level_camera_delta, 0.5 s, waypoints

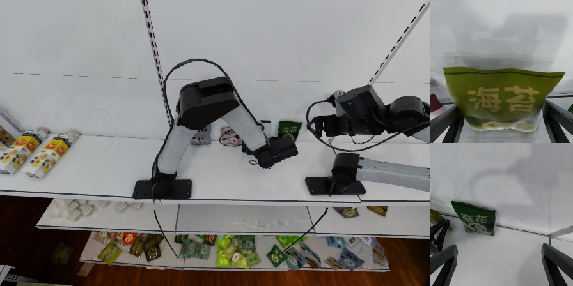R 386 445 494, -16 67 73, 98 0 21, 97. L 185 570 538, 5 43 90, 100 -3 -4, 86. Camera 617, 1 74 67, 100 -2 0

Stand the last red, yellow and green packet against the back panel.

R500502500499500500501 L505491508503498496495
